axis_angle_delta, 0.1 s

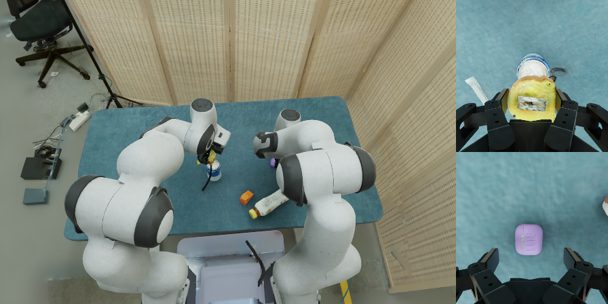R 508 -232 65, 0 0 -100, -99 17 0, 85. L 466 75 183, 0 0 -100, -91 41 0, 57. Camera -110 2 1204, 50 -1 -87, -2 -100 -1

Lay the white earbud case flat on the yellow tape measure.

right position: 0.5 -0.3 -0.6; rotation: -0.91 0.30 0.30 0.3
left position: -0.2 0.1 0.1; rotation: 0.85 -0.53 -0.05 0.1; gripper: 1.7
